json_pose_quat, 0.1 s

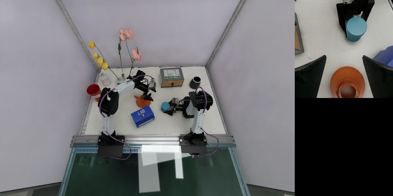R 264 -119 17, 14 99 -10, -99 14 0, 63. L 333 -22 126, -21 -85 -48, -97 23 0, 87. Camera -170 0 962, 50 3 -87, 0 -100 -3
{"right": {"position": [0.264, -0.119, 0.017], "rotation": [0.506, -0.487, 0.559, 0.441], "gripper": 0.063}, "left": {"position": [0.333, -0.022, 0.126], "rotation": [0.400, 0.533, -0.676, 0.314], "gripper": 0.087}}

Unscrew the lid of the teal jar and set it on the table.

{"right": {"position": [0.271, -0.115, 0.021], "rotation": [0.505, -0.489, 0.560, 0.439], "gripper": 0.052}, "left": {"position": [0.334, -0.021, 0.131], "rotation": [0.399, 0.532, -0.676, 0.317]}}
